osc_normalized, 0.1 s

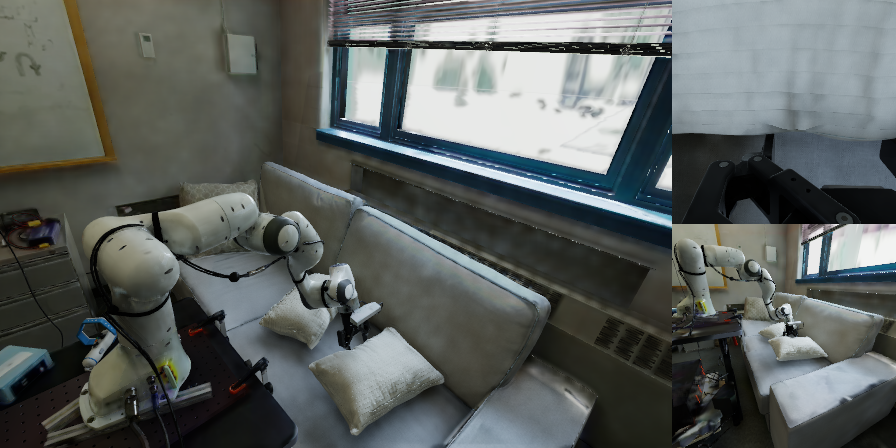R 642 -69 66, 0 -41 -91, -100 0 0, 88. Camera -69 -669 1050, 61 66 -44, 75 -66 5

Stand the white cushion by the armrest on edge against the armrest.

[-0.018, -0.080, -0.009, -0.066, -0.001, 0.003, -1.00]
